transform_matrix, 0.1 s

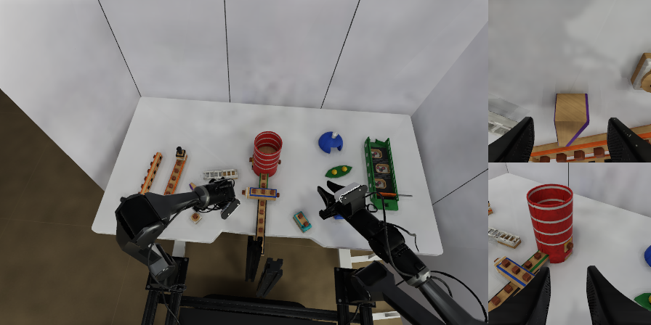R 219 -165 226, 77 52 -37, 56 -83 0, 27. L 239 212 52, 28 40 -87, -82 58 0, 55. Camera -149 49 993, 49 3 -87, 7 -100 1
right matrix: 0.304 0.558 0.772 0.219 0.203 -0.830 0.520 -0.165 0.931 -0.002 -0.366 0.226; gripper: 0.027
left matrix: -0.504 -0.817 0.281 0.239 -0.714 0.577 0.397 0.212 -0.486 0.000 -0.874 0.052; gripper: 0.055

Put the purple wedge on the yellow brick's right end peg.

right matrix: 0.371 0.552 0.747 0.229 0.191 -0.832 0.520 -0.160 0.909 -0.050 -0.414 0.242; gripper: 0.056
left matrix: -0.504 -0.817 0.280 0.244 -0.714 0.577 0.397 0.219 -0.486 0.001 -0.874 0.038; gripper: 0.056
